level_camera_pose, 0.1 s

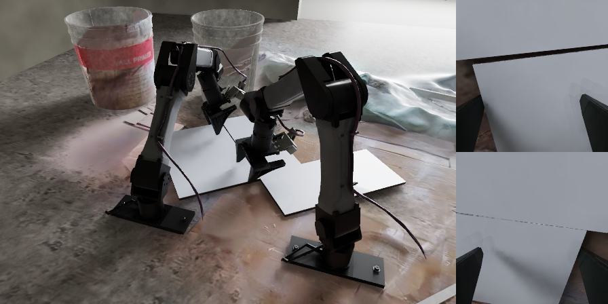R 55 621 796, -6 99 16, 35 17 -92, 87. L -46 621 1047, 33 94 -6, 30 -16 -94, 87. Camera 644, 0 57 82, 100 0 0
R514655449494599516535517408087 L488655512533594494530484406087

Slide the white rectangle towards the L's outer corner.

R514655450493598518534519408087 L490654511534594493529482406087
